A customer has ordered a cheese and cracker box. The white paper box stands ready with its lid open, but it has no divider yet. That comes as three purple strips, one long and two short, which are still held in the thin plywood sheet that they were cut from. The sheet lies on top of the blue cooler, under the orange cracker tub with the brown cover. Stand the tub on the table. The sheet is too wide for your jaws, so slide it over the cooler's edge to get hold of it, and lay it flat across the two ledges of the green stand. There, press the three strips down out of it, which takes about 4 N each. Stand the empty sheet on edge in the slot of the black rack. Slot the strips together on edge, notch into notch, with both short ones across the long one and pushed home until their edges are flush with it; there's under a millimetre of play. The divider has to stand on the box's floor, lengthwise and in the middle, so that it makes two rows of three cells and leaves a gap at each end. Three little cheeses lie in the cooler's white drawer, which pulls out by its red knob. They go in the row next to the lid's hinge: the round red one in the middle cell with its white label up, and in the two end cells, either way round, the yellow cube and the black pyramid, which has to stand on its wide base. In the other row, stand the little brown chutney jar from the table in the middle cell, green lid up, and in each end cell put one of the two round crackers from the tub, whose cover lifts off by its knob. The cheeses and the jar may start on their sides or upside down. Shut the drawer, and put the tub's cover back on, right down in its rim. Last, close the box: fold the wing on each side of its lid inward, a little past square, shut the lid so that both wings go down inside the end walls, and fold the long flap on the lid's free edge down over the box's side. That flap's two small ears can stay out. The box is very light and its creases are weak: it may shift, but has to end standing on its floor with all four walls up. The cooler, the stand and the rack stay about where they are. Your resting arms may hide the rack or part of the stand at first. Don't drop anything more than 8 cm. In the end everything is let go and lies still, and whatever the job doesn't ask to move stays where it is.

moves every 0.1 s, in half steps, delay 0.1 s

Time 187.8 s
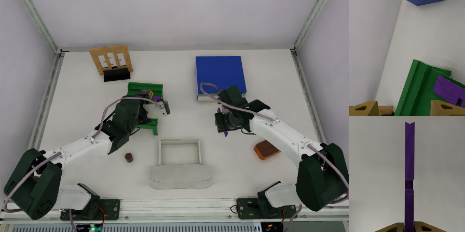C561 R544720364490592538599505516005 L478700382537543582532577445033

R534566517509518492500 L473496502474468488500
R524568523510514494500 L472500501470466486500
R523564519507512493500 L468500501466460483500
R525550513502512492500 L468502501463458483500
R522528517503512493500 L465510501459456483500
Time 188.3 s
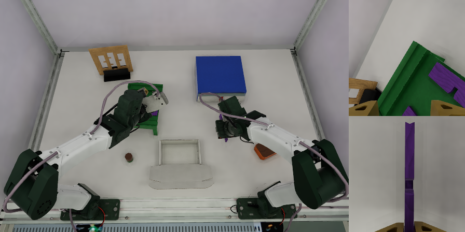C561 R545729364491591540599504513005 L475698383527552581551564443033

R523522514503512493500 L462520500457456484500
R527524509501510490500 L461528498454456486500
R528526506498510489500 L457534496452456487500
R528526504498510489500 L453530496452454487500
R528526504498510489500 L450528496454454486500
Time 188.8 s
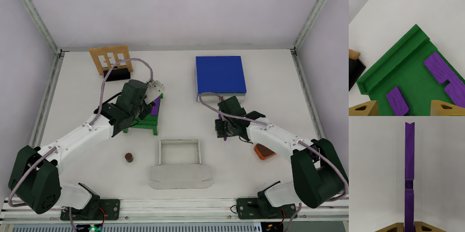C561 R545729365490590542599505513005 L471698384517565574572543445033

R528526504498510489500 L453528492454454486500
R528526504498510489500 L456528490454456486500
R528526504498510489500 L459530488451456486500
R525524503499510491500 L461530486450458484500
R519518500499506494500 L463532483450460484500
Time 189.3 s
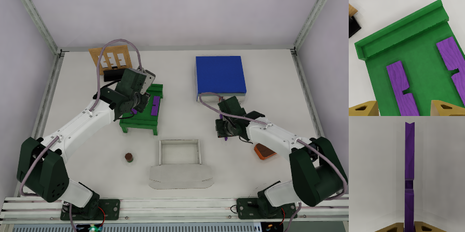C561 R547731366494591542599502510005 L465699386506578562589524461033

R510508501 L463534478447460483500
R504502502 L466538476446462484500
R503504501 L468540475444464485500
R504504500 L471552473439468489500
R504504500 L474560469438472491500
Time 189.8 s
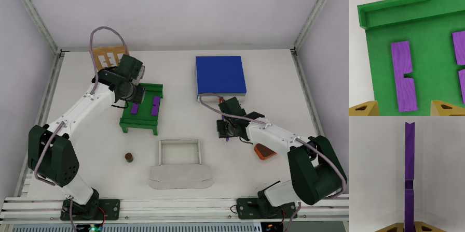C561 R548732366495591542600502509005 L460702387503590544598506480033

R504504500 L480552468447480495500
R503504498 L484550463455488500500
R503504498 L490540464461496501500
R503504498 L491536470466498502500
R502504499 L489536474466498502500
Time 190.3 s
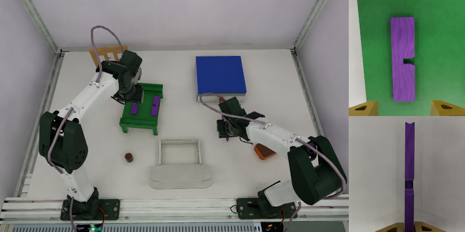C561 R548732366495591542600502509004 L459709386503596526599501487033

R502504499 L489534474469498503500
R502504499 L488530477469498503500
L487530475472500503500
L487528475472500503500
L486524473474500504500
